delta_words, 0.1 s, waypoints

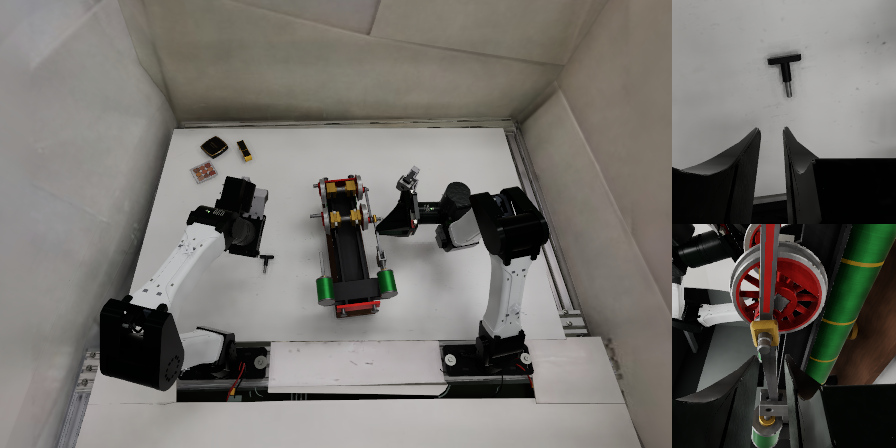R 109 824 479, -100 -1 -3, -1 99 12, 22. L -211 838 421, 6 91 40, 98 2 -19, 19. Camera 953, 0 86 51, 100 0 0

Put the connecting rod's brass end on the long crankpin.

R right 2 up 2 away 4 cw 1 open 2 L right 12 down 45 near 2 tipaway 17 ccw 6 tipright 3 open 1
